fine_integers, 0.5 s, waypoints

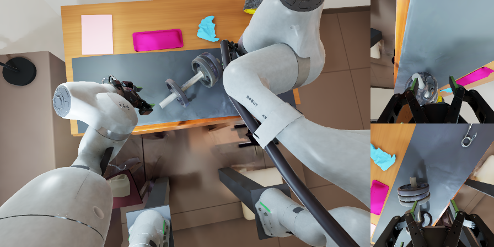R 608 -119 205, 7 -11 -99, -86 -51 -1, 82. L 577 234 102, 21 -38 -90, 87 49 0, 83. Camera 396 136 737, 7 -8 -99, -14 -99 7
60829,-11894,20523,26736,-15235,1789,8247,57667,23402,10225,13797,23674,-3183,8326

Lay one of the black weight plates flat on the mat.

62906,-1770,19081,27197,-15208,437,8312,54661,18576,10692,12022,21580,-4468,8259
